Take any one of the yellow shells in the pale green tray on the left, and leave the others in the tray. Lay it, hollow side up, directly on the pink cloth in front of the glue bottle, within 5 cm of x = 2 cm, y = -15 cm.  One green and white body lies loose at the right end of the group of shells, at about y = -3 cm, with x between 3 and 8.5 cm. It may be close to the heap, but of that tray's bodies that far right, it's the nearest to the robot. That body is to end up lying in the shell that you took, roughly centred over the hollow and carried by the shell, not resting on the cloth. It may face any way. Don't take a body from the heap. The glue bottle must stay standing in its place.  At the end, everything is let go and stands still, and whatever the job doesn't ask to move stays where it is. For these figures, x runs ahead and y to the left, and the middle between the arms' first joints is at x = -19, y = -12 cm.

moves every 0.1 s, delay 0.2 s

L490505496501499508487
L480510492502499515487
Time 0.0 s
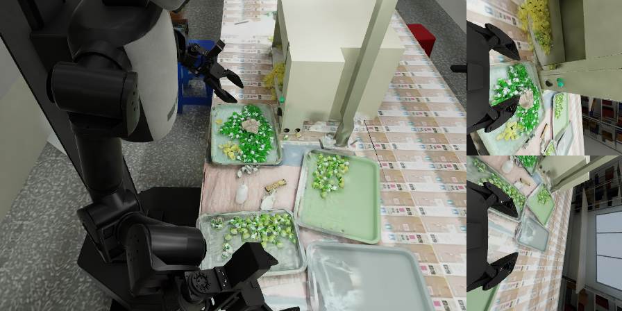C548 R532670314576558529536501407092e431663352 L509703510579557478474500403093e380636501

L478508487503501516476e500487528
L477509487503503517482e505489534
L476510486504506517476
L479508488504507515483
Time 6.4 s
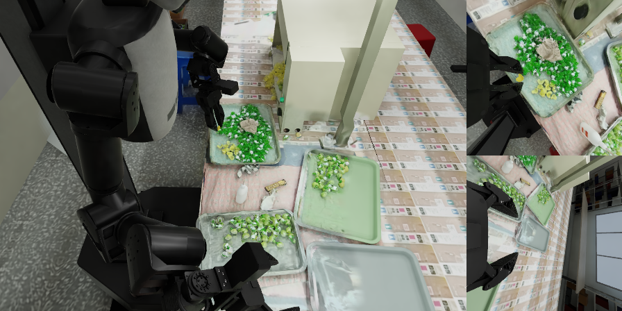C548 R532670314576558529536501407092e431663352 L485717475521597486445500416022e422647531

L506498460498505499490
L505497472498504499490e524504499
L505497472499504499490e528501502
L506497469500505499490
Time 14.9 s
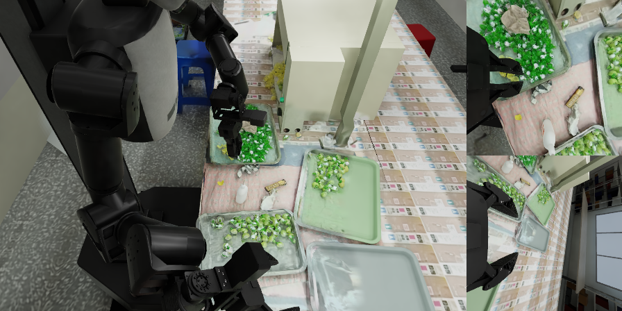C548 R532670314576558529536501407092e431663352 L503724448517598494464500407016e472639529

L499501500500499501492
L499501500500500501494e504496501
L500501501500500500495e504496501
L501501502500500500495
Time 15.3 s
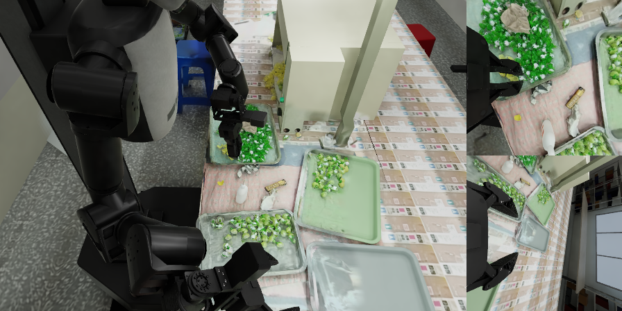C548 R532670314576558529536501407092e431663352 L503724448516599494465500406013e472639529

hold
L499501501500500500504
hold
hold
hold
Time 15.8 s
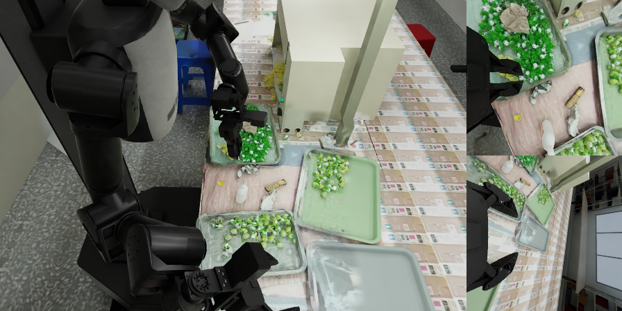C548 R532670314576558529536501407092e431663352 L503724448516598494465500406013e473638529

hold
L499493500
L499485500501502500500
L500482495500510498500
L501483493499516497500
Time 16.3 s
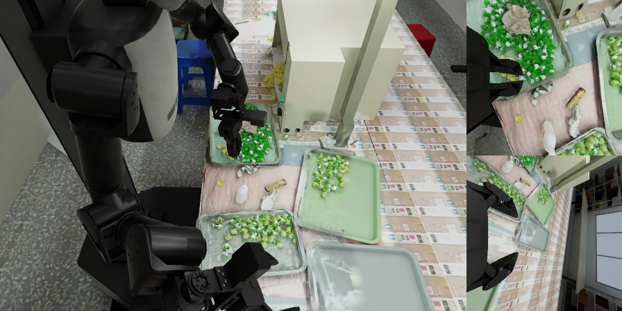C548 R532670314576558529536501407092e431663352 L502722449515599495464501407013e474637530

L497487490500519497500
L495490487500519497500
L492494483499519498500
L493496484499519498500
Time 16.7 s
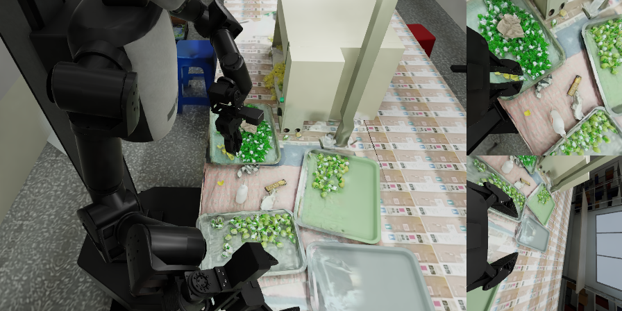C548 R532670314576558529536501407092e431663352 L501718446517598491442503419013e478635529

L493498484499519497500
L493499484499519497500
L491499484499519498500
L492499484499519498500
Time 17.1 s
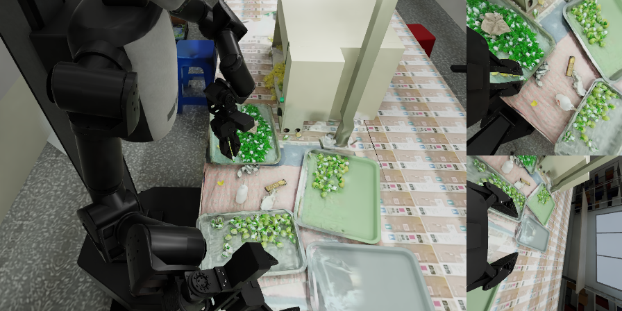C548 R532670314576558529536501407092e431663352 L498718441517597486422505437013e482635525

L491499484499520497500
L491498484499520497500
L494498489499511499500
L496498490499509499500
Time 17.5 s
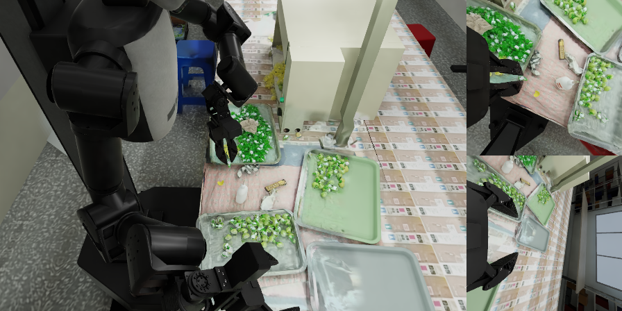C548 R532670314576558529536501407092e431663352 L494718435516597481408507461013e486635520

L495499490499512499500
L494498489498513499500
L497498493499507499500
L496498494499506499500
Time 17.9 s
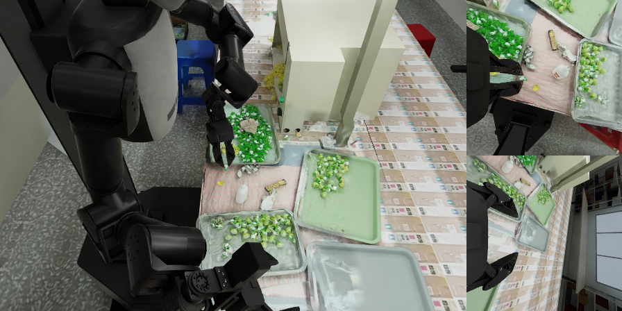C548 R532670314576558529536501407092e431663352 L493718432514596477404508475013e488634518

L495499493499508499500e511490496
L495498492499509499500e513488495
L497498492499510499500
L497498494499507499500
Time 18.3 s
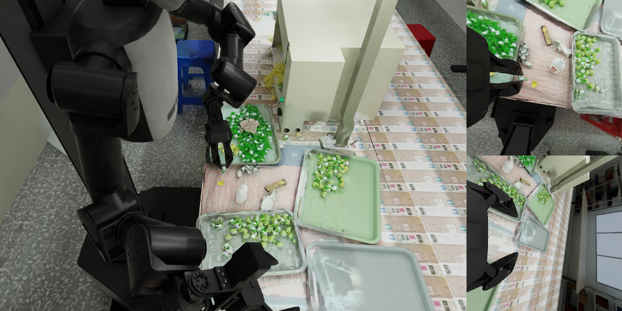C548 R532670314576558529536501407092e431663352 L491718430513596475402509484013e490633517

L498498497499503499500
L498498498
L499498498
L499498498
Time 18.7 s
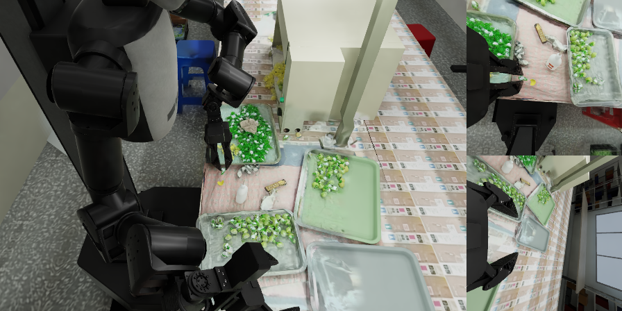C548 R532670314576558529536501407092e431663352 L491718429512596474401510490013e492631516

L499498498
L500499498
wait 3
L497502491
L496503484
L494504484
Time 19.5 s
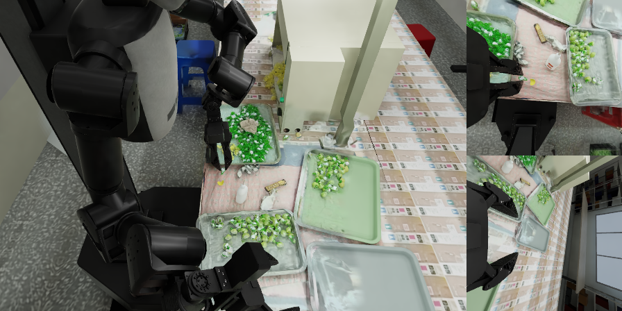C548 R532670314576558529536501407092e431663352 L491718427513596473401510490013e492632514

L497503490
L498506494e506498491
L499508495e506497492
L499508497
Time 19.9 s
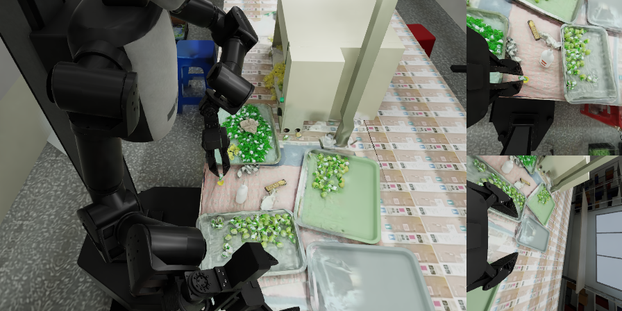C548 R532670314576558529536501407092e431663352 L489719422512595473401509490013e493633510

L499507497
L499505498
L498507500
L499508501
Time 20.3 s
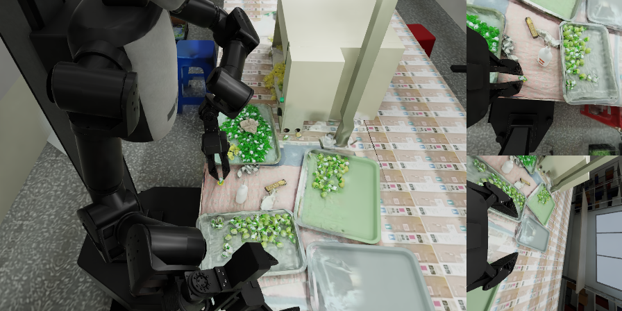C548 R532670314576558529536501407092e431663352 L489722420512596473401510490013e494633508

L498507501
L499503501
L499502501
hold
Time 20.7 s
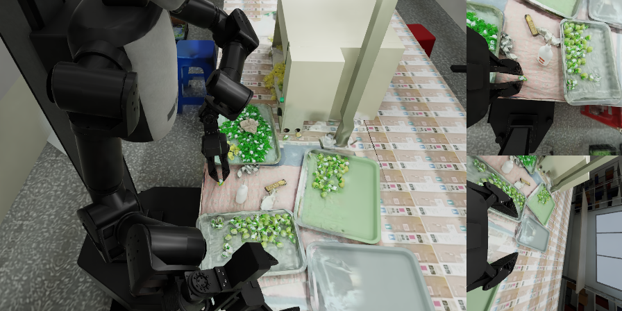C548 R532670314576558529536501407092e431663352 L489723420512596473401510490013e494634507

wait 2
L499500501501500500514
L500500501501500500507
L500497500
L501494500
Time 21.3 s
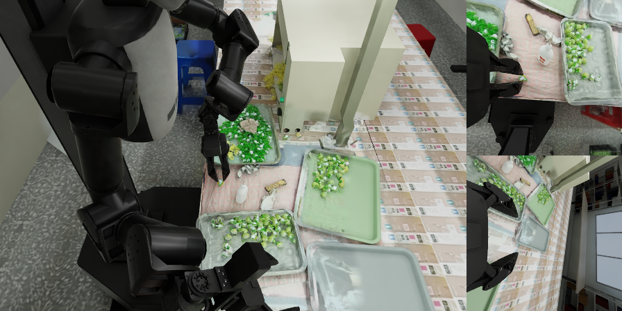C548 R532670314576558529536501407092e431663352 L488724421512596474401510490021e494634507

L501489499
L501485499
L503478504501500500519
L504472510502500500519
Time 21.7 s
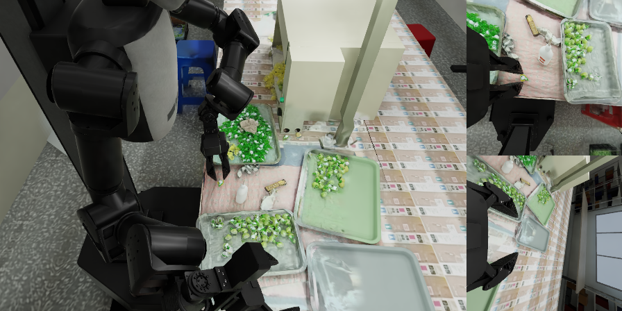C548 R532670314576558529536501407092e431663352 L488721421512596474401509490021e495633507

L508471513503500499515
L508474515503501499506e513475507
L507485509e509481505
L505494504
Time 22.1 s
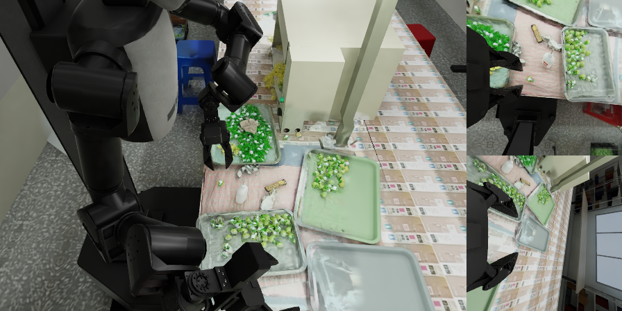C548 R532670314576558529536501407092e431663352 L489710426510597478401508490039e497628509

hold
hold
hold
hold
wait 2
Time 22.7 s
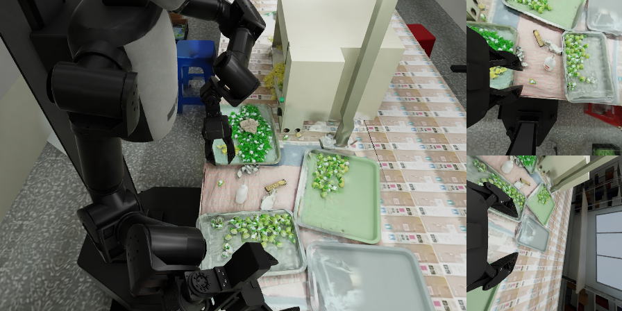C548 R532670314576558529536501407092e431663352 L490709427511597478401509491039e499625509

hold
hold
hold
hold
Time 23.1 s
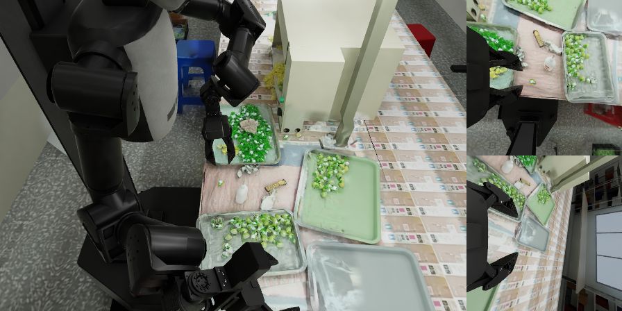C548 R532670314576558529536501407092e431663352 L490709427511597478401509491039e499625509

hold
hold
hold
hold
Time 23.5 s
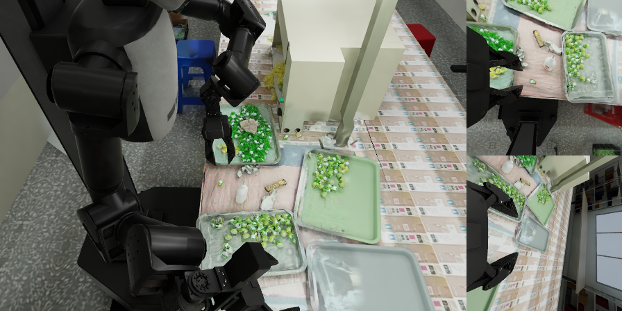C548 R532670314576558529536501407092e431663352 L490709427511597478401509491039e499625509

done
